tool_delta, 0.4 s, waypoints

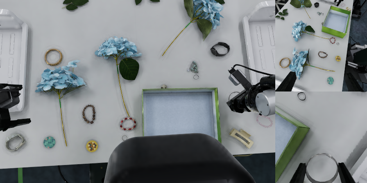R 361 981 153, -15 97 18, 81 2 59, 58. L -313 731 99, 67 72 18, 33 -7 -94, 88. Camera 1055, 0 98 18, 100 0 0

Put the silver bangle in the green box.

R540445432505491468485
